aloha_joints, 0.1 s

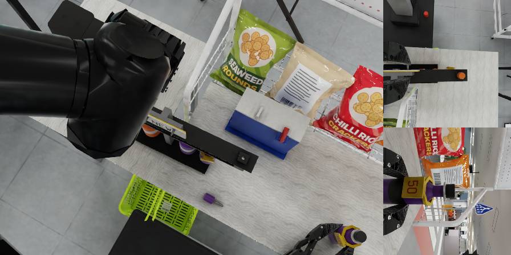R joints 12 -34 45 -90 -16 -37 -74, 362 -320 62, 86 -51 -3, -51 -86 0, 45. L joints 18 156 38 -124 -106 -55 52, 364 231 347, 0 25 -97, 100 1 0, 24. Camera 208 27 975, 23 12 -96, 46 -89 0
[0.316, 2.728, 0.667, -2.163, -1.850, -0.969, 0.910, 0.26, 0.202, -0.597, 0.787, -1.566, -0.287, -0.638, -1.293, 0.49]

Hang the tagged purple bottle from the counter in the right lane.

[0.316, 2.728, 0.667, -2.163, -1.850, -0.969, 0.910, 0.27, 0.219, -0.626, 0.781, -1.622, -0.293, -0.613, -1.297, 0.37]
